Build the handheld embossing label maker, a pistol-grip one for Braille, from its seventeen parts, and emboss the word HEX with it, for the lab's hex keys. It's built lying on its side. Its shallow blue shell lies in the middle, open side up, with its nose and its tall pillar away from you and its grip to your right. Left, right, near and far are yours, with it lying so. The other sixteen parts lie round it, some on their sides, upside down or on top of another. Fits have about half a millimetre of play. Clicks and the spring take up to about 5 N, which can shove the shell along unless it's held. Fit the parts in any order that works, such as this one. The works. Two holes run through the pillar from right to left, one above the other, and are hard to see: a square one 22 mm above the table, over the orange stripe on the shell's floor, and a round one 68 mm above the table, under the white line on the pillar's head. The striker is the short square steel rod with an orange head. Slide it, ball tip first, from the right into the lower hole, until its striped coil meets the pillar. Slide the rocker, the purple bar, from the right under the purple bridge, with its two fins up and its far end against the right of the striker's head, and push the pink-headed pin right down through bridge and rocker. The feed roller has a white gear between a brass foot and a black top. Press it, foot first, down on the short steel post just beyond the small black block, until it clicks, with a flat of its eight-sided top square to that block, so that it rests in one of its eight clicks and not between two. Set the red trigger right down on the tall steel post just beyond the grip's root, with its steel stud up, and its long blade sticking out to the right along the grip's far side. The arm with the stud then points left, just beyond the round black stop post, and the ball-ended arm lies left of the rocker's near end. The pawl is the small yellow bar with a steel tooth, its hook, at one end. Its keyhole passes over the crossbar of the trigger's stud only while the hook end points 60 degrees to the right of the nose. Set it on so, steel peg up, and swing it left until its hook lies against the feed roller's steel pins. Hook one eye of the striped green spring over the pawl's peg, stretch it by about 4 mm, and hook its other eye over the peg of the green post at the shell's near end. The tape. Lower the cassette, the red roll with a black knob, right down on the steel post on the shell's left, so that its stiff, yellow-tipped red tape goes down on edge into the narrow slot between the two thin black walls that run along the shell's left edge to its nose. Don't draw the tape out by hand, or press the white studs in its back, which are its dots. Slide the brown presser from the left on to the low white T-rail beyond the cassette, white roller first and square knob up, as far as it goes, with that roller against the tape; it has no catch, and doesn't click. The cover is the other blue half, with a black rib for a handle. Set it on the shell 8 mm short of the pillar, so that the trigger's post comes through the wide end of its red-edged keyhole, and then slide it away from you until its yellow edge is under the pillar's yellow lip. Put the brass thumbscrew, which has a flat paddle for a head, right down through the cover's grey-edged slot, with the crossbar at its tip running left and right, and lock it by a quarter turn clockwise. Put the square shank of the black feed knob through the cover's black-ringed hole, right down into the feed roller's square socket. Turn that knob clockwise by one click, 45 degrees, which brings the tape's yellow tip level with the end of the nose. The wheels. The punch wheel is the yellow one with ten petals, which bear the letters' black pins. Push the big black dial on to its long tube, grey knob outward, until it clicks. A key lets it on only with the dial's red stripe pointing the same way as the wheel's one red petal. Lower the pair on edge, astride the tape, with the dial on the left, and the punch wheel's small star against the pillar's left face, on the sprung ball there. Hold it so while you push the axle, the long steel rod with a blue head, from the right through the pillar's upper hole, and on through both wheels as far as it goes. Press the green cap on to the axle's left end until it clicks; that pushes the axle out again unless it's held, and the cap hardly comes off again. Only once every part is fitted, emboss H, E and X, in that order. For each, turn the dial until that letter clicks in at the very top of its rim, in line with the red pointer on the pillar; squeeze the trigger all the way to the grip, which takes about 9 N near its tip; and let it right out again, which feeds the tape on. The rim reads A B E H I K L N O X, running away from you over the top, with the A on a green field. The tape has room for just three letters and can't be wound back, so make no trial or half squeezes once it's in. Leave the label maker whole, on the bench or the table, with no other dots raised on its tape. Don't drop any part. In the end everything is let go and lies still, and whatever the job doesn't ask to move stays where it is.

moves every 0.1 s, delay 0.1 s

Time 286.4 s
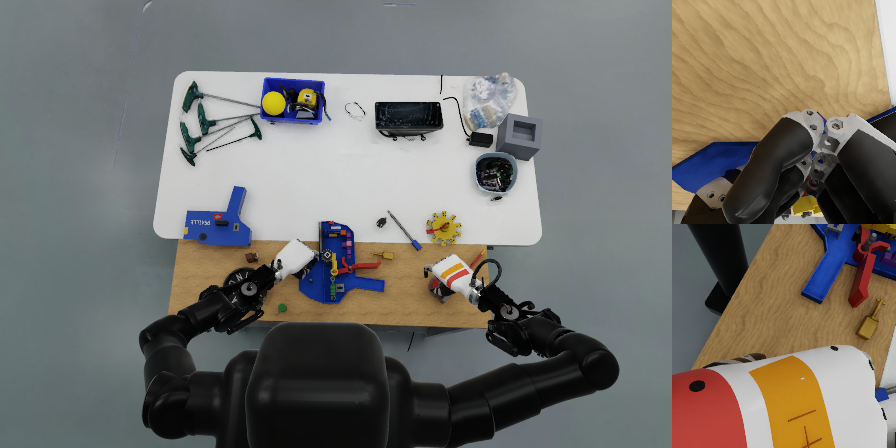C573 R573802298442580484468496595031e616703247 L488826314552584487551481584000e412750257

R520498501498509501500 L495507496
R521497502498510502500e504499487 L495507496
R523498501498510501500e504499486 L495507496
R517499500498507501500 L495507496
R513502499498506501500 L495507496
